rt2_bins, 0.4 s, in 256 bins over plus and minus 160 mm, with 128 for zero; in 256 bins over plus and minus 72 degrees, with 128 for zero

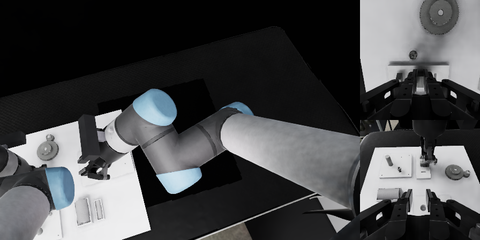R 417 162 132, 5 70 -71, 100 -6 0, 23. L 449 324 40, 0 0 -100, -2 -100 0, 11. Camera 159 -1 775, 42 -14 -90, -32 -95 0

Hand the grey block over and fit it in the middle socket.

0 128 128 128 128 128 128 183 128 128 128 128 128 128 248
